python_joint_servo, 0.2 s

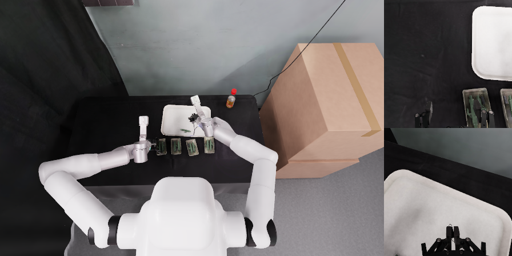R joints 73 21 -101 -62 97 18 -22, 641 -44 64, 67 28 -69, 40 -92 2, 4. L joints -86 52 115 -114 -122 1 59, 461 206 93, 58 5 -81, 8 -100 0, 70. Camera -4 -22 1184, 45 -1 -90, 1 -100 1
right.servo_j([1.276, 0.359, -1.771, -1.078, 1.697, 0.318, -0.388])
right.gripper.move(0.004)
left.servo_j([-1.508, 0.910, 2.011, -1.984, -2.133, 0.023, 1.030])
left.gripper.move(0.070)

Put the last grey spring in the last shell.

right.servo_j([1.246, 0.459, -1.750, -1.293, 1.740, 0.262, -0.578])
right.gripper.move(0.000)
